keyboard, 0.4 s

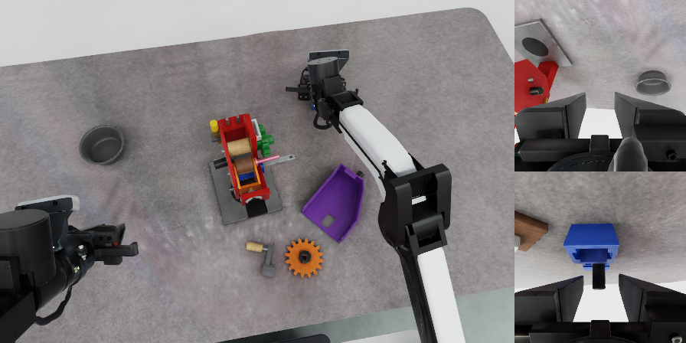R 158 711 543, 5 65 76, -100 -1 7, 38. L -238 540 125, 13 80 58, -99 14 3, 30. Camera 748, 0 92 39, 100 0 0

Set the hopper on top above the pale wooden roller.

R> x38
